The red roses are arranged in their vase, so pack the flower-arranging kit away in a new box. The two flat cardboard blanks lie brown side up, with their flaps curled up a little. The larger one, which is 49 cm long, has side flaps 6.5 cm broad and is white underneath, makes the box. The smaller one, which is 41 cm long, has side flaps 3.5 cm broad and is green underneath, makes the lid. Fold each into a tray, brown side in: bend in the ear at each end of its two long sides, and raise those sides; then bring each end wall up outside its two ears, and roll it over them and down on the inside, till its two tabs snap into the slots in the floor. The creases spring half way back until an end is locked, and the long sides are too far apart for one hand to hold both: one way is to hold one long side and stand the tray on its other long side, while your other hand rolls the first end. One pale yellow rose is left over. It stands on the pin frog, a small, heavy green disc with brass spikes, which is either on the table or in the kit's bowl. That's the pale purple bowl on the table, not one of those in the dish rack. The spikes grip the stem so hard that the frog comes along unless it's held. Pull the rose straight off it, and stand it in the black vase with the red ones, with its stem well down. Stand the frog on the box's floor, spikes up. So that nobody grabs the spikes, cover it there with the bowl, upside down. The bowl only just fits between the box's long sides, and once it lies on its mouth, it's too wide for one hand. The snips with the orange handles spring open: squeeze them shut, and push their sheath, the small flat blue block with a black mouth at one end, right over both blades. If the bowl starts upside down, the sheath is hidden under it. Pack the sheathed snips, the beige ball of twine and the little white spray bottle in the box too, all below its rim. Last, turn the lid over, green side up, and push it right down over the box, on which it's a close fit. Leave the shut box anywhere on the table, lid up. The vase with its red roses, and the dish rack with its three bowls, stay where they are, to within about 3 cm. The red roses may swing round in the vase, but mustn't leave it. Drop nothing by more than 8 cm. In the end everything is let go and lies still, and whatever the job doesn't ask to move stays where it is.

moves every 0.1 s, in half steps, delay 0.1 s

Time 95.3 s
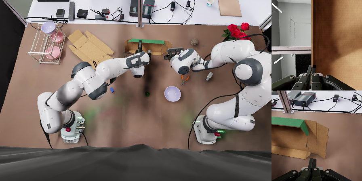C571 R568775429493564576600500510001e634651330 L508767456507513599499599487004e435685329

R489442544482500499498 L501510503482500504497
R490426554478498499498 L501510503477500503497
R492420555478496499498 L500510500474500501497
R493420549480496498498 L498510495474502501497
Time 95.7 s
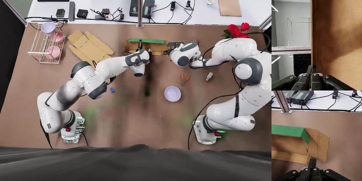C571 R567769435494572569600500508001e635651330 L508767457506517598498598483004e435685330

R497434563479496497498 L499510490478502502497
R499450571474496497498 L498510487483502502497
R502466574474494497498 L498510487487502502497
R500484585471496498498 L499510486490502501497
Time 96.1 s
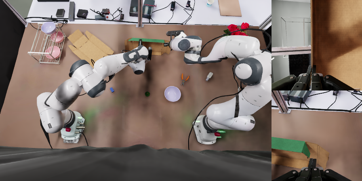C571 R567760444496580560600499508001e635651331 L508767458506523597498597477004e433684331

R495500591468496500498 L499510486490502501497
R490506591469496503498 L499510486490502501497
R486524591469496506498 L498510487490502501497
R486540586469496506498 L499510486490502501497
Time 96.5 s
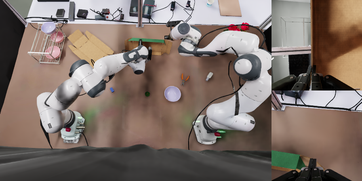C571 R569758455499588548600497508001e638658339 L508767458506524597498597477004e433684331

R485558560476496505498 L499510486490502501497
R479570534485496506498e489566553 L498510487490502501497
R475574511493496505498e485546535 L499510486490502501497
R481570501496496503498 L499510486490502501497
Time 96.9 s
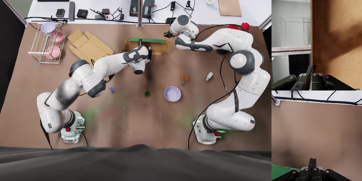C571 R569767463498592538600499508001e639669349 L508767458506524597498597477004e433684331

R485540503 L499510486490502501497
R489514508 L499510486490502501497
R491496492 L498510487490502501497
R488488473 L498510487490502501497
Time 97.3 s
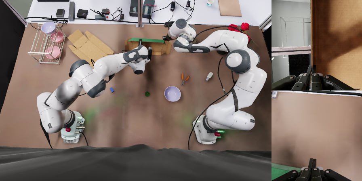C571 R568775462497593536600500509001e638672351 L508767458506524597497597477004e433684331

R489488455 L498510487490502501497
R491486438507500499498 L498510487490502501497
R497486441505500498498 L498510487490502501497
R499486436510498499498 L498510487491502500497
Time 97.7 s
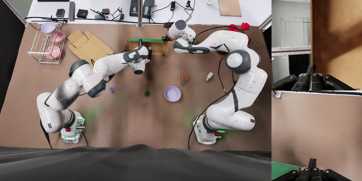C571 R565774460496593537600501509001e638671350 L508767458506524597497597476004e433684331

R503488437513498498498 L496510486491502500497
R502488439514498499498 L496510486491502500497
R504490447512498500498 L496510486491502500497
R506488453512498500498 L496510486491502500497
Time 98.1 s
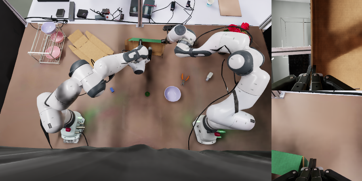C571 R563774454495591542600501509001e637666347 L508767458506524597497597476004e433684331

R508488461513500498498 L496510486491502500497
R509486464514500499498 L496510486491502500497
R506486464514500499498 L496510486491502500497
R506484464514500499498 L496510486491502500497
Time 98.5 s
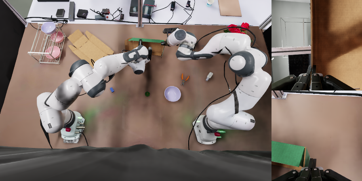C571 R563774450494589546600502509001e637663344 L508767458506524597497597476004e433684331

R503484465515498497498 L496510486491502500497
R505484471513498498498 L496510486491502500497
R505484475508498498498 L496510486491502500497
R505484482505500498498 L496510486491502500497
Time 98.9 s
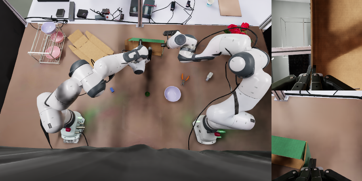C571 R563774448494586550600501509001e636661342 L508767458506524597497597476004e433684331

R505484487 L496510486491502500497
R505484487 L496510486491502500497
R504484489 L496510486491502500497
R504486489 L496510486491502500497
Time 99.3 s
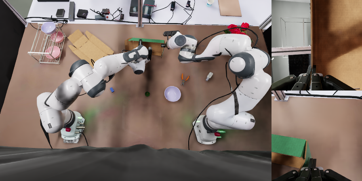C571 R563774447494586551600501509001e635660341 L508767458506524597497597476004e433684331

R505488491 L496510486491502500497
R503492495 L496510486491502500497
L496510486491502500497
L496510486491502500497
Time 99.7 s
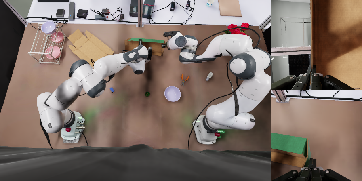C571 R563771445495585553600500509001e634658339 L508767458506524597497597476004e433684331

R501506503 L496510486491502500497
R501506503 L496510486491502500497
R498506503 L496510486491502500497
R498506503 L496510486491502500497
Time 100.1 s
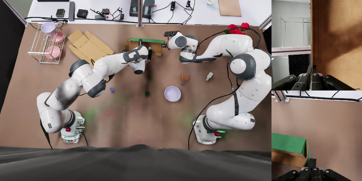C571 R564771445495585553600500509001e634657339 L508767458506524597497597476004e433684331

R496504503 L496510486491502500497
R496504503 L496510486491502500497
R496504503 L496510486491502500497
R496504503 L496510486491502500497
R499506490512500502514 L496510486488502500497
R499508477526500503510 L496510486484502500497
R503510465537502504520 L498510487481500501497
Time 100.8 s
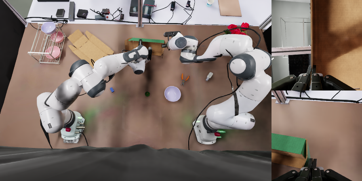C571 R564772446495583556600500509008e634657339 L508767458506524597497597476004e433684332

R509506455541502505508 L496508486478502502497
R504494461537502503520 L496510486481502501497
R496484470534504501510 L496510486484502500497
R485480489524504498513 L496510486488502500497
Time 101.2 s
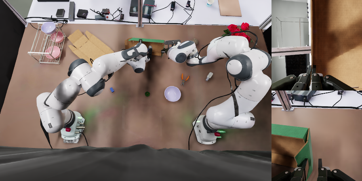C571 R563777441491571570599502510028e631657338 L508767458505529596497596471004e432683332

R473480503518504496500 L496510486488502500497
R472482517511502497507 L496510486490502501497
R476488523508502498500 L496510486490502501497
R481492530505502498500 L496510486491502500497
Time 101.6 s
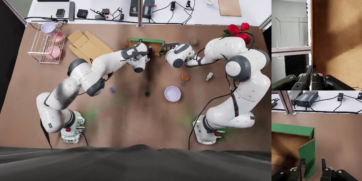C571 R560777440492566575600501510038e628656337 L508767458506529595497596471004e432683333

R486494529 L496510486491502500497
R488498530 L496510486491502500497
R490502531 L496510486491502500497
R490502534 L496510486491502500497
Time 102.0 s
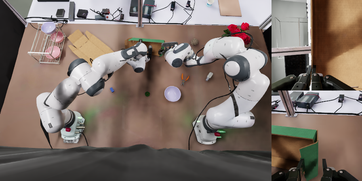C571 R558776441492565575600501510039e628657338 L508767458506529595497596471004e432683333

R491504536 L496510486491502500497
R493504537 L496510486491502500497
R494502531 L496510486491502500497
R497502526 L496510486491502500497
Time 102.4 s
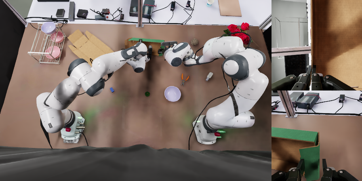C571 R557777444492565576600502509039e628659340 L508767458506529595497596471004e432683333

R497500521 L496510486491502500497
R499498518 L496510486491502500497
R499496518 L496510486491502500497
R499496518 L496510486491502500497
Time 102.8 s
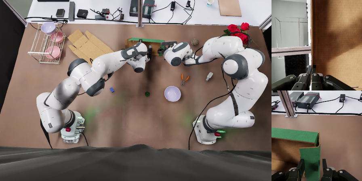C571 R557778444491565575600502509039e628660341 L508767458506529595497596471004e432683333

R500496516 L496510486491502500497
R500498512 L496510486491502500497
R501498507 L496510486491502500497
L496510486491502500497
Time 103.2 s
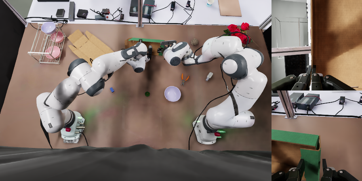C571 R557777446493564576600500510039e627660341 L508767458506529595497596471004e432683333

L496510486491502500497
L496510486491502500497
L496510486491502500497
L496510486491502500497
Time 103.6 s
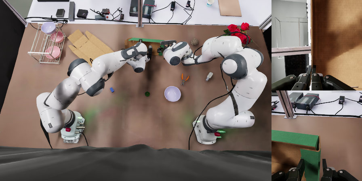C571 R557777446493564576600500509039e627661342 L508767458506529595497596471004e432683333

R503514506 L496510486491502500497
R504528514 L496510486491502500497
R504544518500500500494 L496510486491502500497
R503558520500500500494 L496510486491502500497
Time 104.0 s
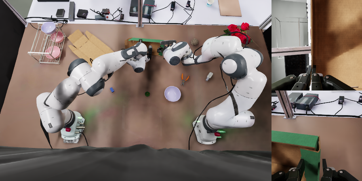C571 R557778447494564576600500508039e627662342 L508767458506529595497596471004e432683333

R501568519500498500493 L496510486491502500497
R504570518 L496510486491502500497
R504556514 L496510486491502500497
R505548512 L496510486491502500497
